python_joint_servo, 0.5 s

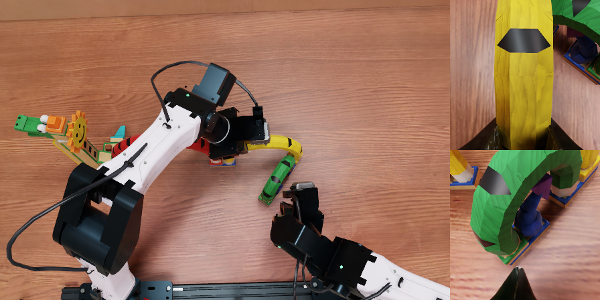R joints 59 52 15 -15 26 48, 182 -97 71, 67 22 -71, 11 -97 -20, 0. L joints -29 108 79 -45 26 57, 317 -11 111, 0 -50 -87, -100 -1 0, 28. Camera 19 24 908, 34 1 -94, -2 -100 -1
right.servo_j([1.023, 0.915, 0.255, -0.261, 0.462, 0.831])
right.gripper.move(0.000)
left.servo_j([-0.508, 1.886, 1.373, -0.788, 0.459, 0.988])
left.gripper.move(0.028)

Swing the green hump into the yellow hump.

right.servo_j([1.007, 0.924, 0.254, -0.263, 0.484, 0.830])
left.servo_j([-0.510, 1.901, 1.360, -0.783, 0.451, 0.988])
left.gripper.move(0.000)
